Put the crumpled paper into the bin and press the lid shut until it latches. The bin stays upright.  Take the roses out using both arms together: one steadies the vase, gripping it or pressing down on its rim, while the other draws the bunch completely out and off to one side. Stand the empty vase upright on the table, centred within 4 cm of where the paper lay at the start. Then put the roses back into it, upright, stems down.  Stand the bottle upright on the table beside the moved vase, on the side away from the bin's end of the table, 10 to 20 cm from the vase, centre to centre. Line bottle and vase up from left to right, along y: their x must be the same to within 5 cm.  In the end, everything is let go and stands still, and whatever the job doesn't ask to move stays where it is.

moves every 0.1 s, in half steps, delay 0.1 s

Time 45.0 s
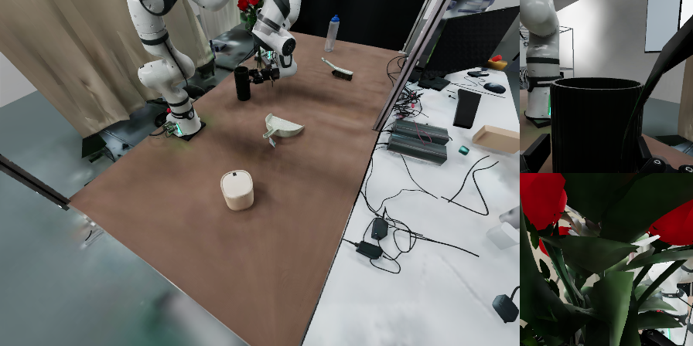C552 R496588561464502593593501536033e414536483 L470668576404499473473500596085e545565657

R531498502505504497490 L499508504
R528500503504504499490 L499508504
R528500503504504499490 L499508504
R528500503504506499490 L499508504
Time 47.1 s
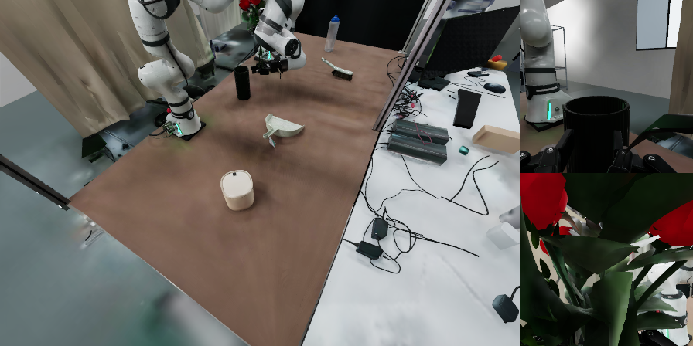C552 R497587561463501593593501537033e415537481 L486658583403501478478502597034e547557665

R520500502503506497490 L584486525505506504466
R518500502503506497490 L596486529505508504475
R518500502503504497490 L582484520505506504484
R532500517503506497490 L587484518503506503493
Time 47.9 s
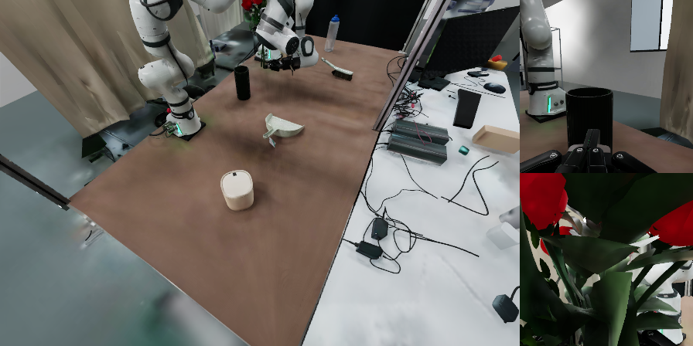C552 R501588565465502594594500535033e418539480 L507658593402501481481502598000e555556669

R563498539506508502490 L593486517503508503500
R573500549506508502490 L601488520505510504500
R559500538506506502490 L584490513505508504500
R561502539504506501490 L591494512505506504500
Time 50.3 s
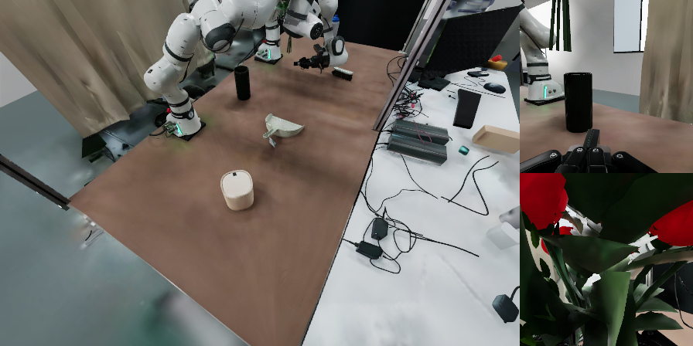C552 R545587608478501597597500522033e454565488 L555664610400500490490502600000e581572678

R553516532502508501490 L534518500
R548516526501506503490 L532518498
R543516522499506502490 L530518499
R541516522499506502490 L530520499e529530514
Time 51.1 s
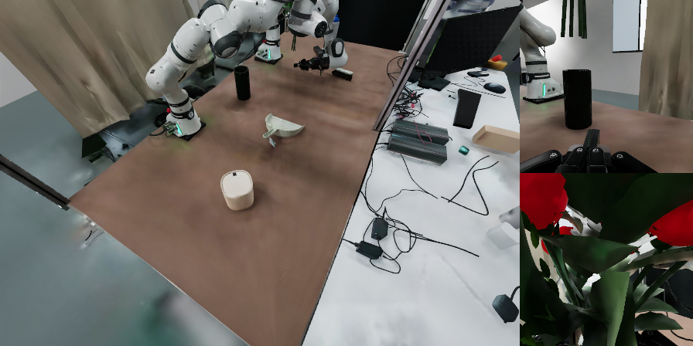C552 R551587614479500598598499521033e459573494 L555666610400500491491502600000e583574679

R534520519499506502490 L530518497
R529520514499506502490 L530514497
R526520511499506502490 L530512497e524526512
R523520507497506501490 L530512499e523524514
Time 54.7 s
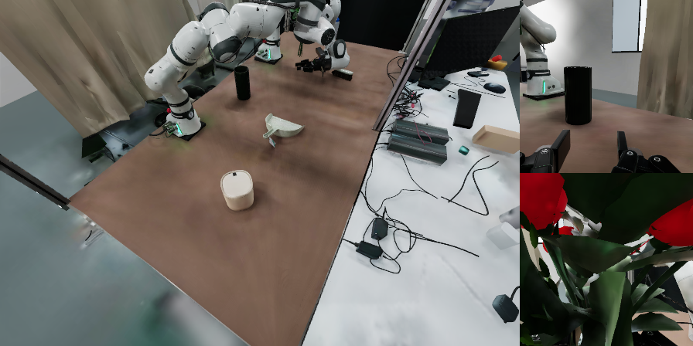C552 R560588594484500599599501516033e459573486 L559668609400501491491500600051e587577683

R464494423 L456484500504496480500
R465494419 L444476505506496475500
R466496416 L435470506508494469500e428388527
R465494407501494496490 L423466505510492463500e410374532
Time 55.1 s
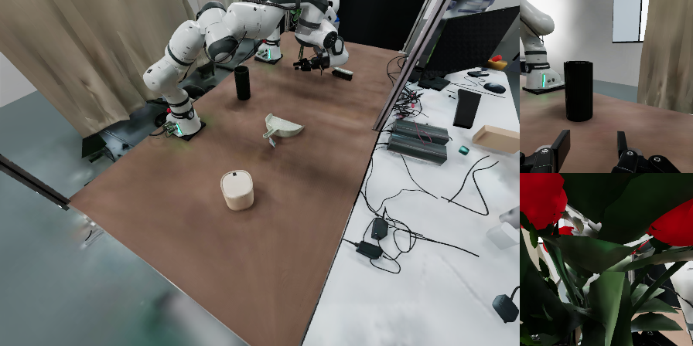C552 R560587582484500599599502516033e457571480 L554666608401509492491500600051e583570684

R466496424501496496490 L430468507508492469500
R467498420499496496490 L429468511509490467500
R466498417499496496490 L431470513509488467500
R466496409499496496490 L425472511510488463500
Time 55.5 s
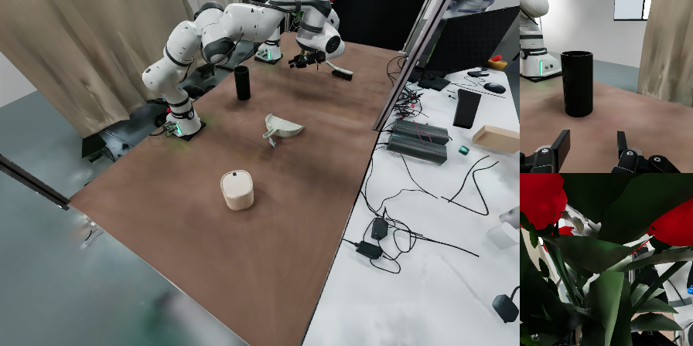C552 R560586570484499599599502516033e455571475 L544661606403523491490498599051e574558687

R468498424499496496490 L436478511508490469500
R468498429497496495490 L427476510510490463500
R467498435497494495490 L420474506509490459500
R467498445497494495490 L424476507508490461500
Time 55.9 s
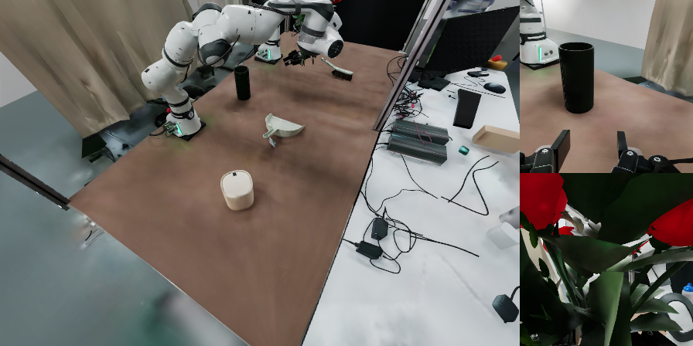C552 R560586558484499599599502516033e453570471 L535658605407537490488496599051e561547690

R471496461499496496490 L416474506508490456500
R472496476499496496490 L414474506508488454500
R472496489499496496490 L425478510508488456500
R472496495499496496490 L424478509508488456500
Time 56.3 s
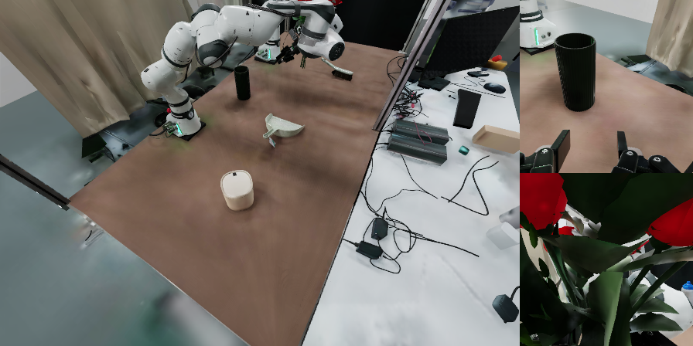C552 R559586554484499599599502516033e453570469 L522653603416553491485494599051e545539694

R472496495499496496490 L422480506507488454500
R472496495499496496490 L433484506505488458500
R472496495499496496490 L428484502506488456500
R472496495499496496490 L429486500506488456500
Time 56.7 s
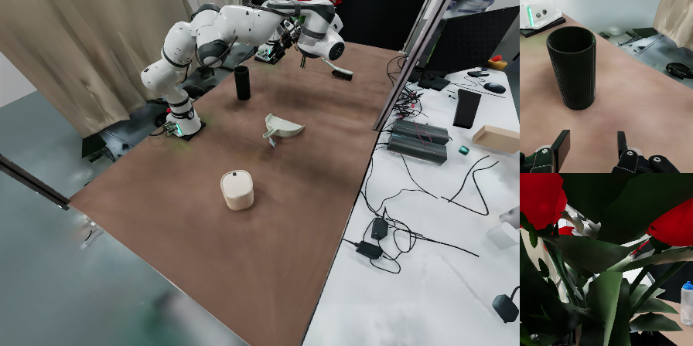C552 R559586554484499599599502516033e452569469 L510650601428569492482493598051e529534700

R477498495 L437488501505488459500
R483500494 L435490498505488458500
R489500496 L435492498506490456500
R492500498 L446494497505490459500
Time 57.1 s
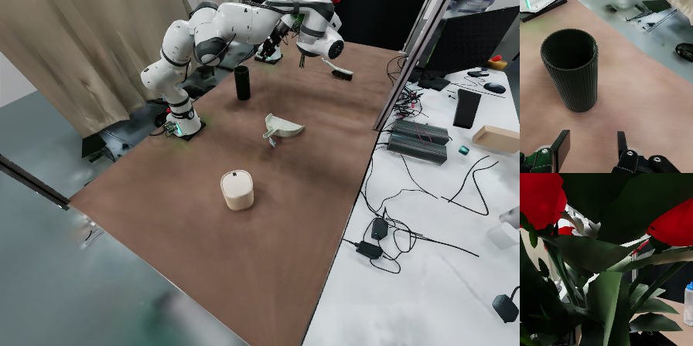C552 R556585553482501598598500518033e451568469 L498647598442581492477493597051e518533706

R496500501 L440490491505492458500
L438486484505492458500
L443484482504492461500
L436482477503492463500
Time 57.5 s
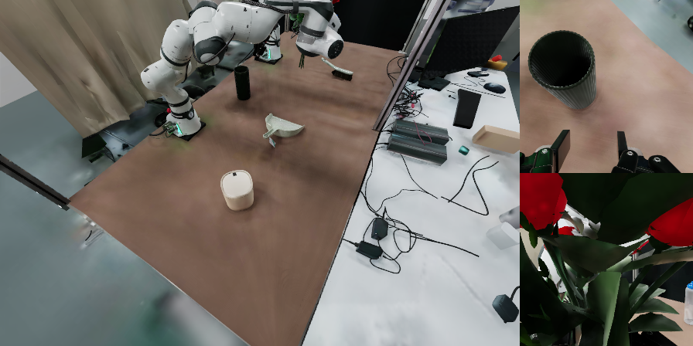C552 R556586553482501598598501518033e451568469 L487645597460592495473494596051e512533709

L432482476504492461500
L438486476505494466500
L435486473504494470500
L442488471504494476500
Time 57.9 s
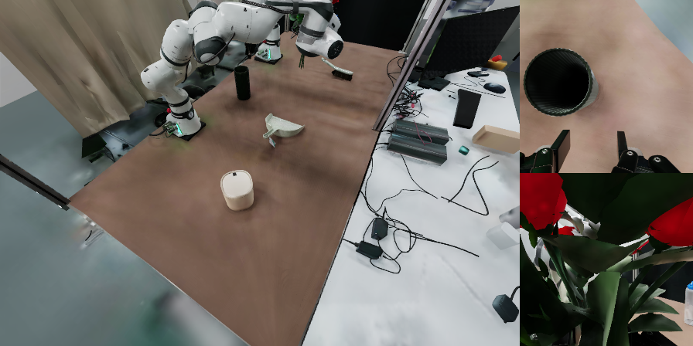C552 R556586553482501598598500518033e451567468 L476642595481598496470498595051e512534707

L450492473506494481500
L455494477508496488500
L465498485508496494500
L468500490509498497500
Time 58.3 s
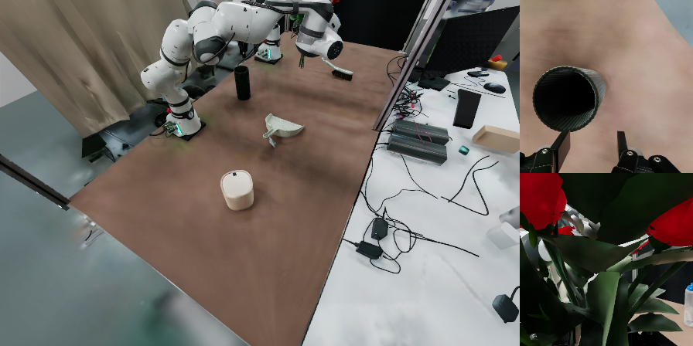C552 R556585553482500598598500518033e451567468 L470640590493600495467502594051e518534699

L470504496509498497500
L470504501508500494500
L472504502508500494500
L476504503507500492500
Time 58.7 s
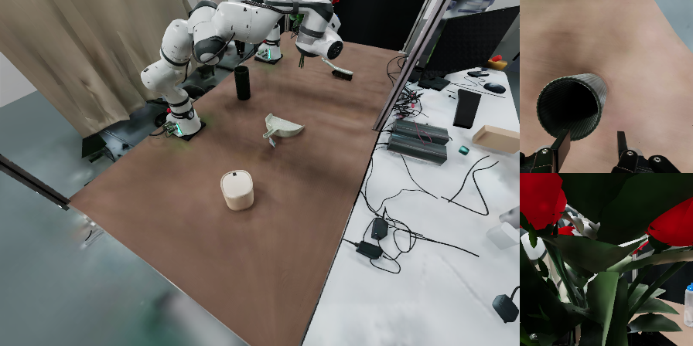C552 R556585553482500598598500518033e451567468 L466639589496600497465501594051e524536692

L479504501507500492500
L482506503506500494500
L489506503506502496500
L494508504505502497500
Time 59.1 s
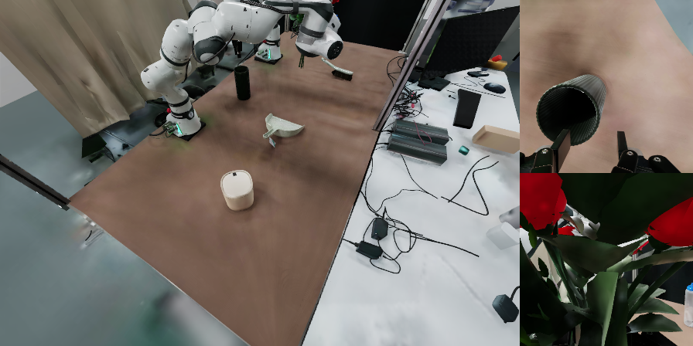C552 R556585553482500598598500518032e451567468 L463639589499600498465502594051e525538688

L498508506505502497500
L500510506
L500508506
L499508508
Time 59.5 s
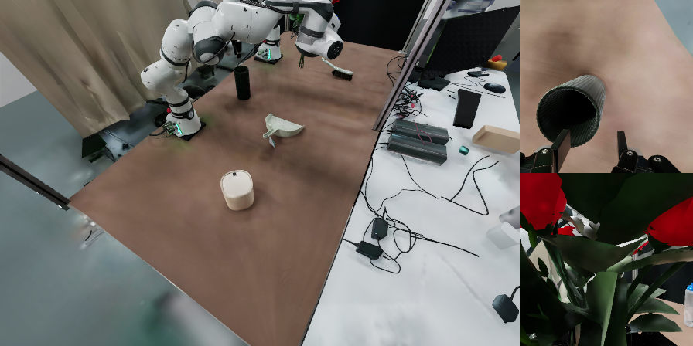C552 R556585553482500598598500518032e451567468 L463639588499600498464501593051e526538687

L499508508
L499508508
L499508508
L499508508
L498508506
L499504504
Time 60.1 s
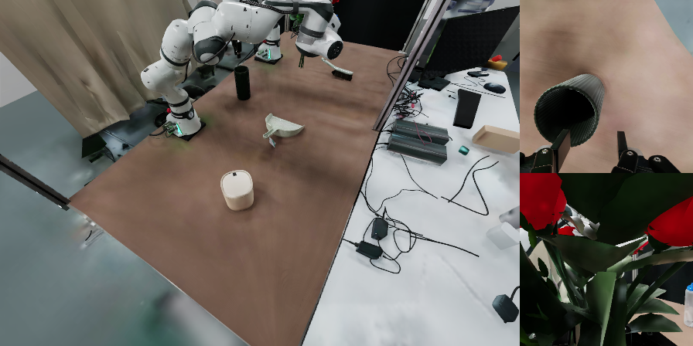C552 R556585553482500598598500518032e451567468 L463640589500600500465500594051e525538687

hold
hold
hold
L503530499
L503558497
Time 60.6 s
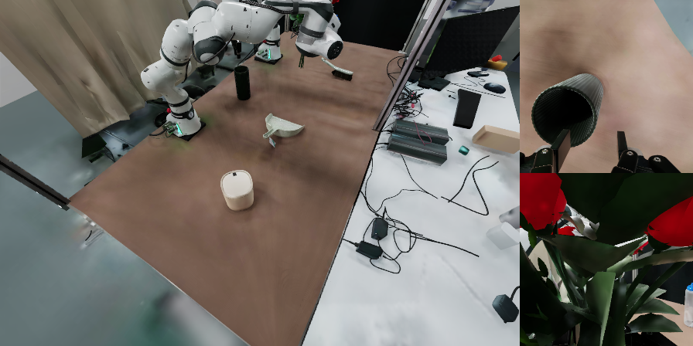C552 R556585553482500598598500518032e451567468 L463640589500600500465500594051e526539686

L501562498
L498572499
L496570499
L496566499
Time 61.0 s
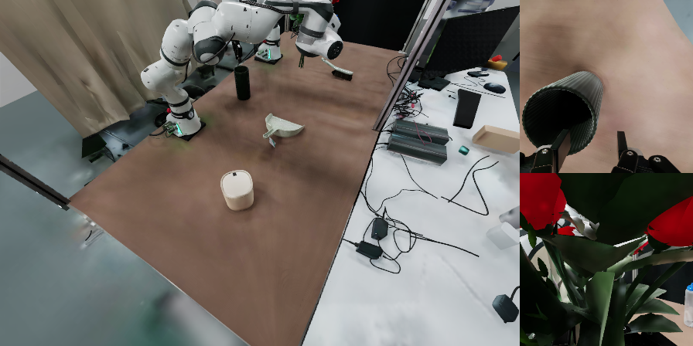C552 R556585553482500598598500518032e451567468 L464649589501600502466499594051e527541681

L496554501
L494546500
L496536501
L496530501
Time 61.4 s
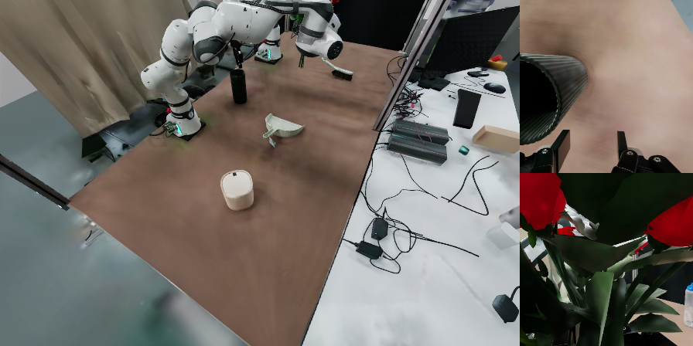C552 R556585553482500598598500518032e451567468 L464656589501600502466498594051e528543678

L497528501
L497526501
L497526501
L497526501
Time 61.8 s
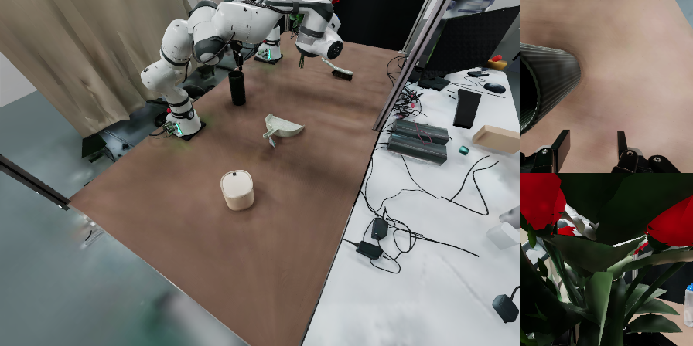C552 R556585553482500598598500518032e451567468 L464659589501600502466498594051e529544676

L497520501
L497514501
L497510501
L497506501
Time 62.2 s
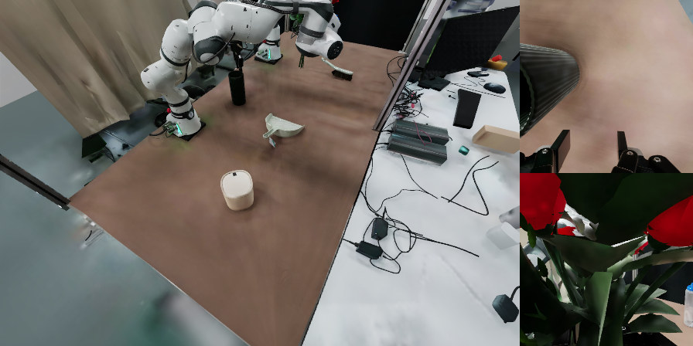C552 R556585553482500598598500518032e451567468 L464661588501600502466498594051e529545675

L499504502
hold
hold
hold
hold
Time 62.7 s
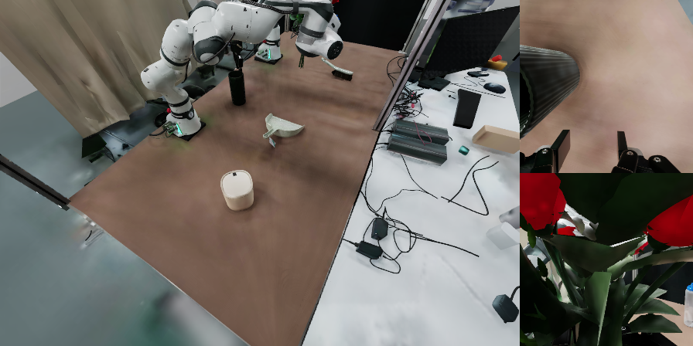C552 R556585553482500598598500518032e451567468 L463661588500600501466499594051e529545675

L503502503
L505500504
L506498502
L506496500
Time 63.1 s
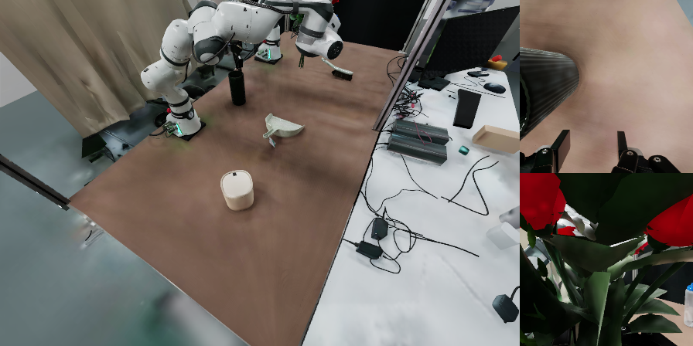C552 R556585553482500598598500518032e451567468 L463662589499600501466499594051e529545675

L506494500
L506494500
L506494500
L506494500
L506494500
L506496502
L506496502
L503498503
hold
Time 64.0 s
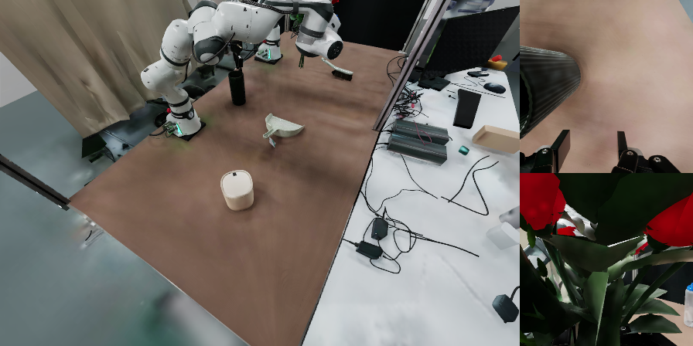C552 R556585553482500598598500518032e451567468 L463661588500600500466500594051e529545676

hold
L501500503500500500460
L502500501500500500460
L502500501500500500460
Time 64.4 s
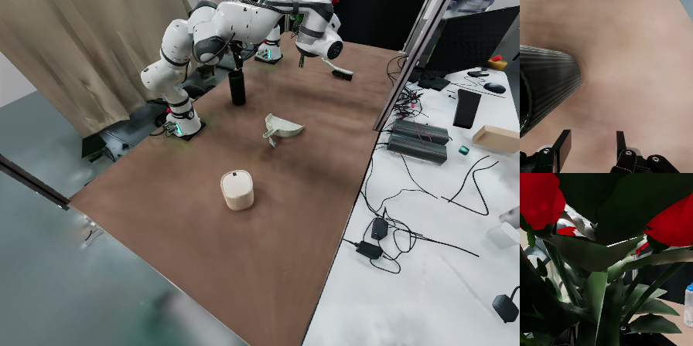C552 R556585553482500598598500518032e451567468 L463661589500600500466500594040e529544676

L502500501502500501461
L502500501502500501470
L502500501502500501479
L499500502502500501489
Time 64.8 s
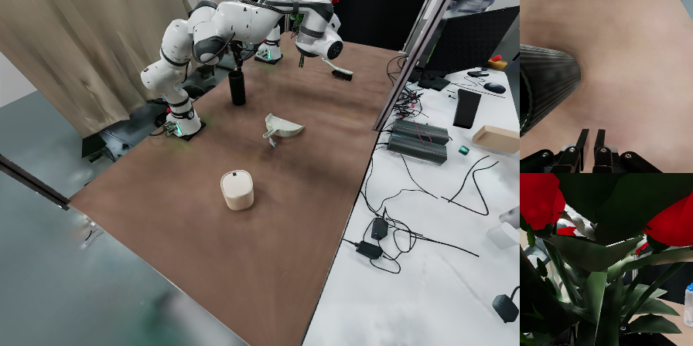C552 R556585553482500598598500518032e451567468 L464661589500600500465500594003e529544676

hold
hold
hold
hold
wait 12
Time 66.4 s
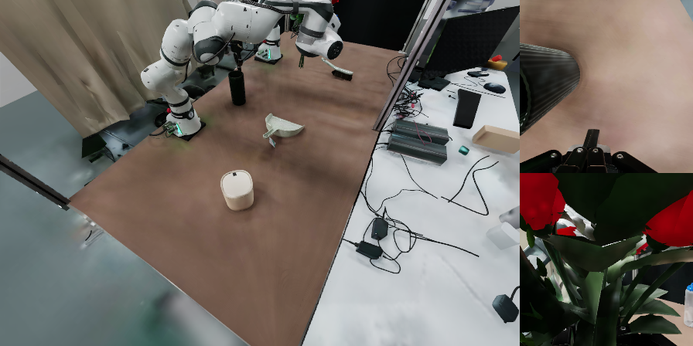C552 R556585553482500598598500518032e451567468 L464661589500600501465500594000e529544676

L499468497499502502530
L499438497499502502530
L495410484498502499540
L495392469497502497539
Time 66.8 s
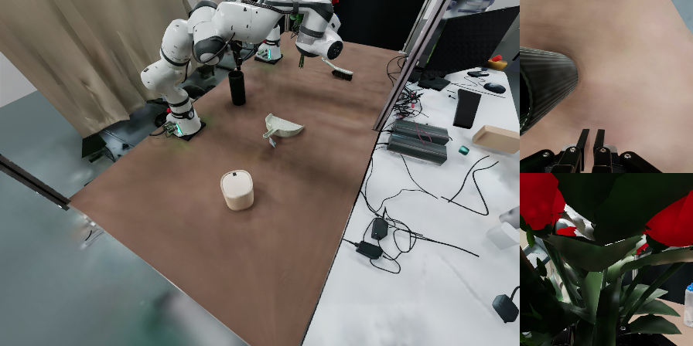C552 R556585553482500598598500518032e451567468 L462657589498600502465498594020e528544677

L484416444497502497531
L473446426499502497522
L474478437500502500514
L473508434500502500505
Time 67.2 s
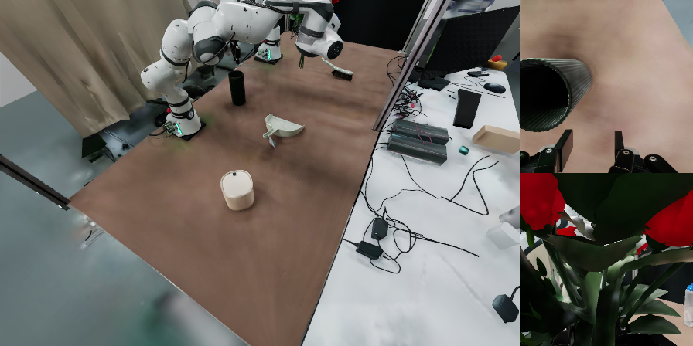C552 R556585553482500598598500518032e451567468 L460644582500600500465500594051e527544676

L472530432
L479546443
L483556457
L491560470
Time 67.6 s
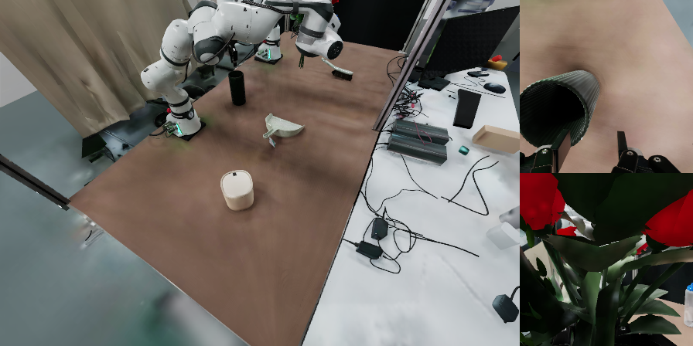C552 R556585553482500598598500518032e451567468 L457648576499600501467499594051e526549670

L495556477
L495548477
L495532477494498498500
L495528477494498498500
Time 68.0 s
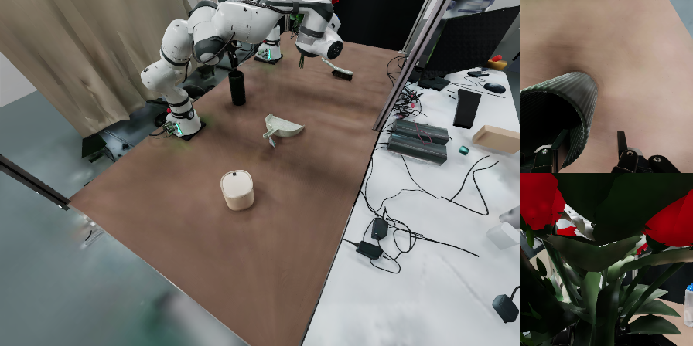C552 R556585553482500598598500518032e451567468 L457655576499600503467497594051e526552666

L495526477494496498500
L495526477492496499500
L495528477492496499500
L496530480492498499500
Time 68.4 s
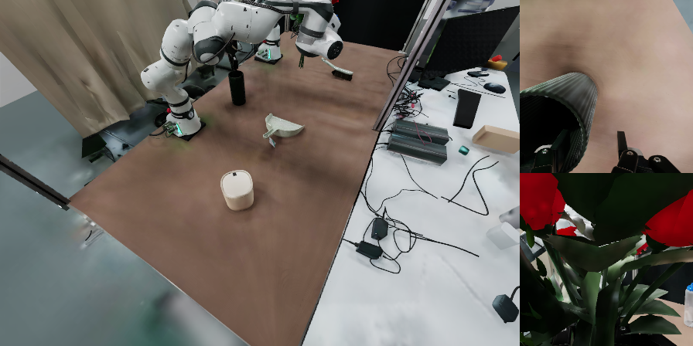C552 R556585553482500598598500518032e451567468 L457657575499600503467497594051e526553664

L497530482494498498500
L497526484494498498500
L497522484492498498500
L497516484492498498500
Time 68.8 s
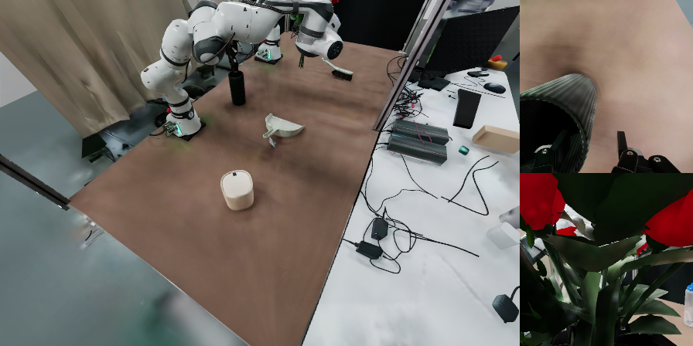C552 R556585553482500598598500518032e451567468 L457660575499600504467496594051e527554663

L497512484492496498500
L499510485492496498500
L499510485492496498500
L499510485492498498500
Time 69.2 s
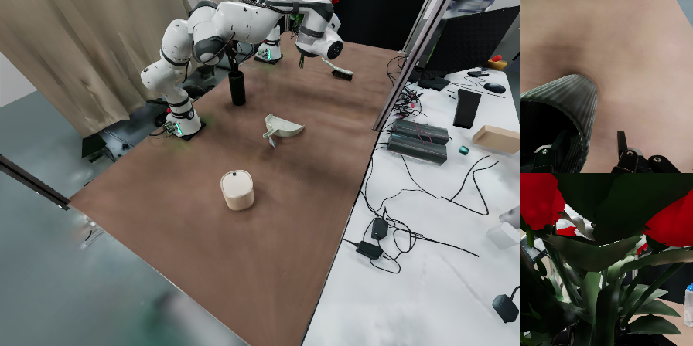C552 R556585553482500598598500518032e451567468 L457660575499600504467496594051e526554663

L499510485492498498500
L499510485492498498500
L499510485492498498500
L499510485492498498500
L499510489494498498500
L500508494
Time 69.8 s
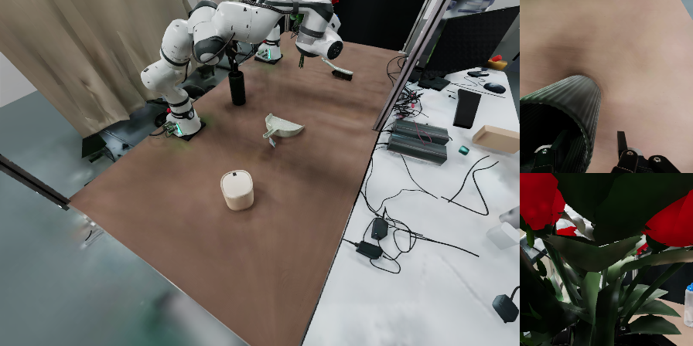C552 R556585553482500598598500518032e451567468 L456661573500600501466499594051e526554663

L501506498
L501504498
hold
hold
L500502500500500500460
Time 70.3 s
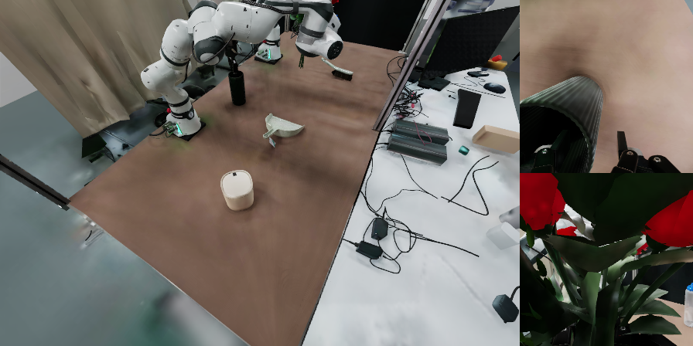C552 R556585553482500598598500518032e451567468 L456661573500600501466499594051e526555663

L500502500500500500460
L503502499500500500460
L503502499500500500461
L503502499500500500470
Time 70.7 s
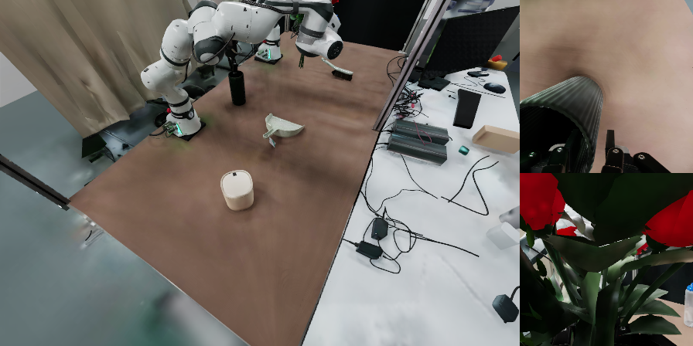C552 R556585553482500598598500518032e451567468 L456661573500600501466499594021e526555663

L500502500500500500479
L500500500500500500488
L499500502500500500493
L499500502500500500493
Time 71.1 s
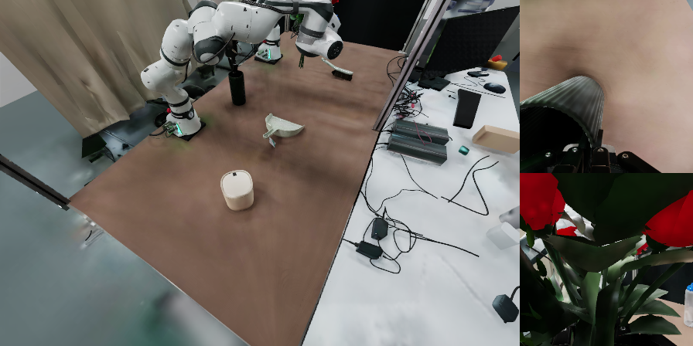C552 R556585553482500598598500518032e451567468 L457661573500600500466500594008e526554663

L499500502500500500493
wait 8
L501470503500496500493
L503440503500494500493
L527426515500490500493
L553414525500488500493
L574412532501488498493
L595428543499490496493
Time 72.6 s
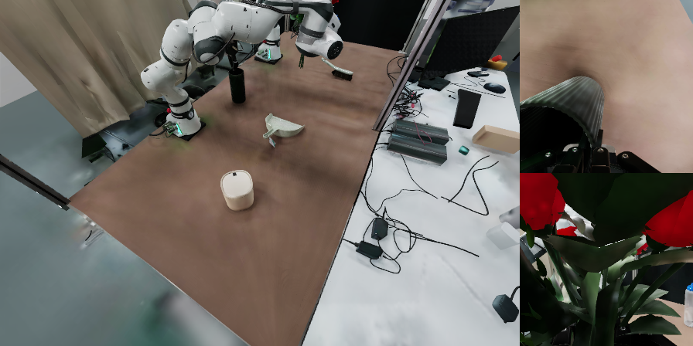C552 R556585553482500598598500518032e451567468 L459655574498600501460499592008e527551667

L605448553499492496493
L605462559499496496493
L578470546
L576472544497498497493
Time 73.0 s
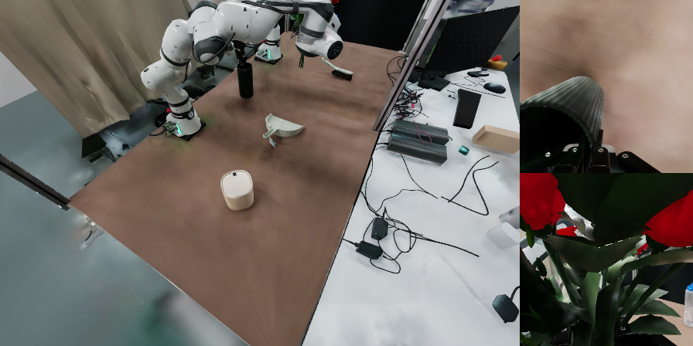C552 R556585553482500598598500518032e451567468 L473652580499600502455498589008e529544676

L576472544
L586472547496498501493
L571472535
L577472535493498496493
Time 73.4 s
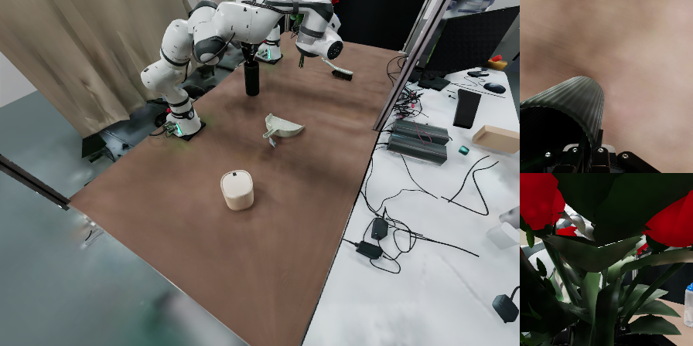C552 R556585553482500598598500518032e451567468 L483652586498600503452496588008e528539685

L578472538493498496493
L583472542495498496493
L567472532495500496493
L574472532493500496493
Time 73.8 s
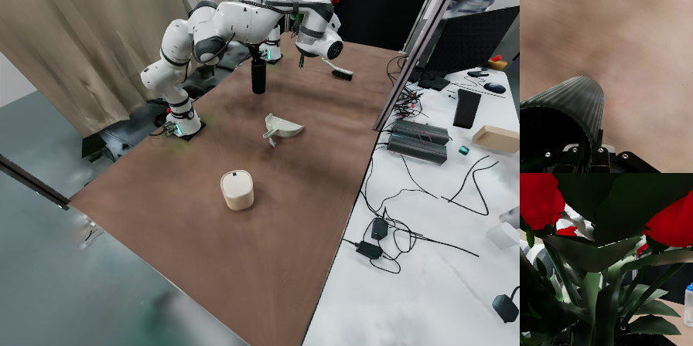C552 R556585553482500598598500518032e451567468 L493652592498600503449496586008e524536694

L576472533493498496493
L587474537492498498493
L571474527493500496493
L575474528493500496493
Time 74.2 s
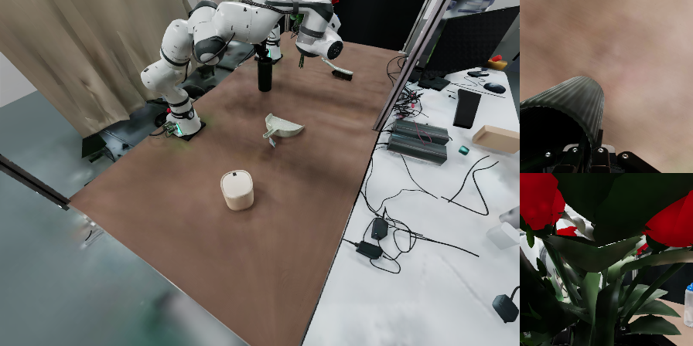C552 R556585553482500598598500518032e451567468 L504652597498600503446496584008e518534702

L574472530493498496493
L581474535494498498493
L565474525494500498493
L569474528494500498493
